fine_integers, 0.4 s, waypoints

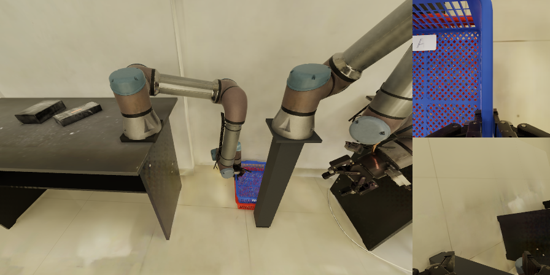R -179 -411 618, 1 64 -77, 27 74 62, 87. L 232 -152 159, -1 -10 -100, 5 99 -10, 15. Camera -566 1 1115, 80 5 -59, 4 -100 -3
-17914,-41117,61802,-3932,-28501,-10344,8744,23159,-15190,15889,-840,-31257,1502,1525

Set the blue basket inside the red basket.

-19697,-38729,60697,-4374,-28045,-10762,8749,23146,-15187,13121,-832,-31255,1484,15
